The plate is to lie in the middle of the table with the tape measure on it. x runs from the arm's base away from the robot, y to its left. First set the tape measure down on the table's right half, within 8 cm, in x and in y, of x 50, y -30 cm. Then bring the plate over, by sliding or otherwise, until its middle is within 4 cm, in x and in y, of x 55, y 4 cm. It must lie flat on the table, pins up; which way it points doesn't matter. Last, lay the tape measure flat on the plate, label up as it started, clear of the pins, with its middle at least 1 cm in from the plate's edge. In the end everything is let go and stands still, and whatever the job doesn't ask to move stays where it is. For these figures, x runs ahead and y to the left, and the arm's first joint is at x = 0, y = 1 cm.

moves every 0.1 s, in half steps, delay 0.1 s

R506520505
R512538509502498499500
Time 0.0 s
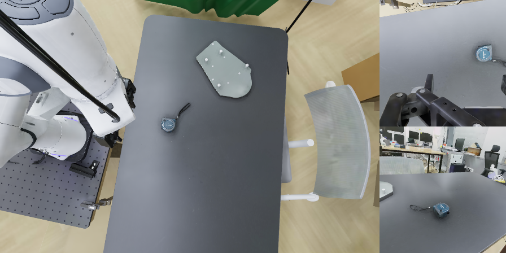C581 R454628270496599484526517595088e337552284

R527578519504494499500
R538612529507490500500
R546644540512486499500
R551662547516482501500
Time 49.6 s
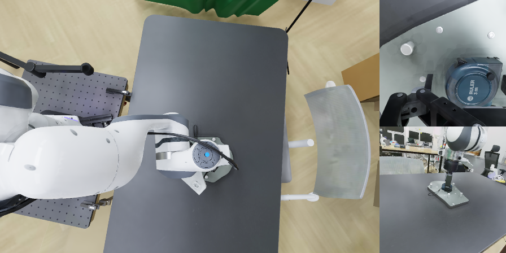C581 R506713250500600500426500567088e422565252

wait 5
R498480501
R498458501
R498418501
R496380501
R491354502
R484342502
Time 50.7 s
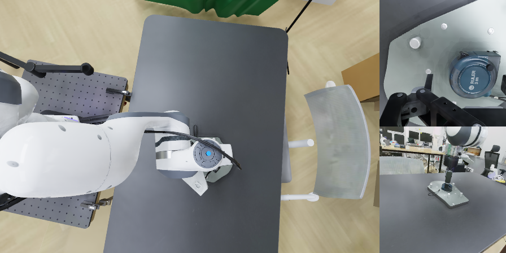C581 R508703250502600498426503567087e418561254

R480364503
R475390507505496504500
R475432510505496504500
R476466511506496505500
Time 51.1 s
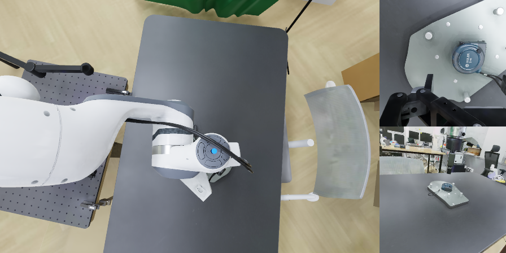C581 R508687249502600497427504568087e410555258

R476486511508496504500
R479492511508496504500
R481492512508498504500
R484490512508498504500
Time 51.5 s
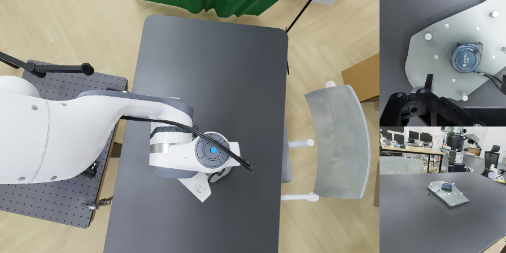C581 R507685249501600496426504568087e408554259

R484488512508498504500
R484488512508498504500
R484488512508498504500
R484488512508498504500
R484488512508498504500
R487488510507496502500
R491488505
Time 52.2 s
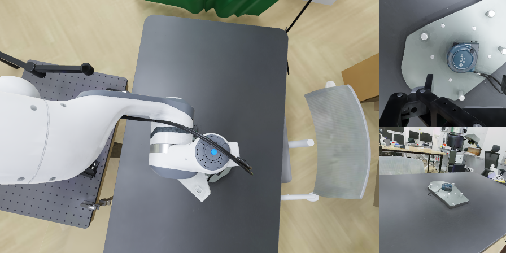C581 R506685250500600499426501567087e408554259

R494490502
R494494502
R494496502
R494498502
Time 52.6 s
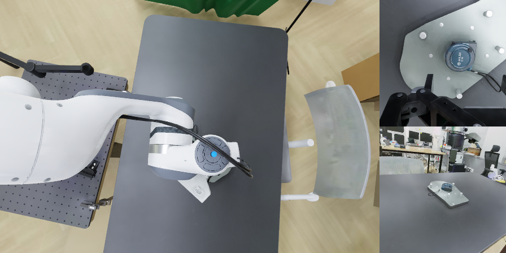C581 R506684250500600500425500567087e407553259

R496498501
hold
hold
hold
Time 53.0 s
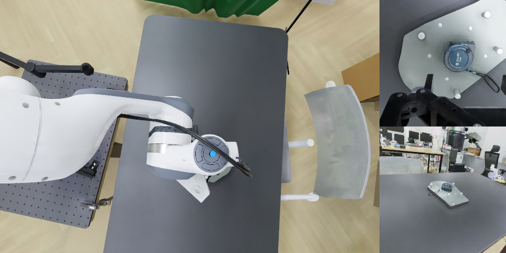C581 R505684250500600500425500566087e407553259

hold
hold
hold
hold
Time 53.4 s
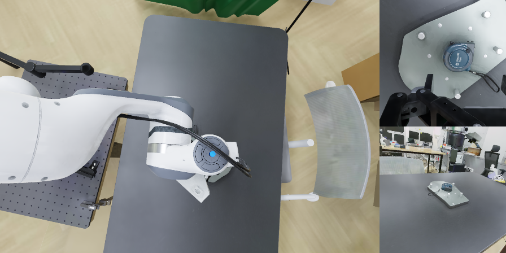C581 R505684250500600500425500566087e407553259

hold
hold
hold
hold
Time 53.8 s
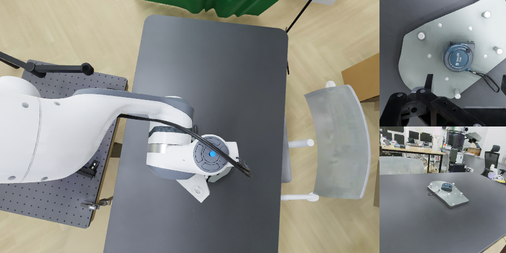C581 R505684250500600500425500566087e407553259

hold
hold
hold
hold
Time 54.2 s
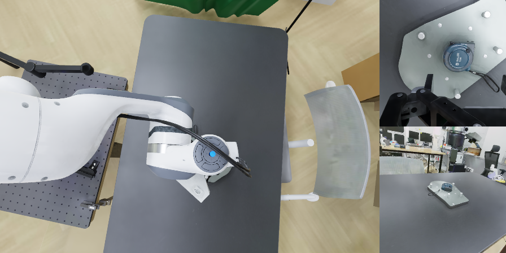C581 R505684250500600500425500566087e407553259

done
